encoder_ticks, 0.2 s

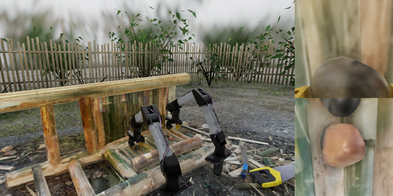R joints -3 119 87 -49 1 2, 426 -257 200, 17 -3 -99, -9 -100 1, 79. L joints -16 141 108 -47 0 -11, 487 90 131, 18 -5 -98, -10 -99 3, 57. Camera -466 773 781, 75 -62 -22, -64 -77 0
2012,3398,3042,1491,2060,2070,79,1864,3652,3281,1515,2046,1927,57

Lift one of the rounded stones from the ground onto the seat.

2012,3398,3042,1491,2060,2070,80,1865,3684,3269,1528,2047,1928,75
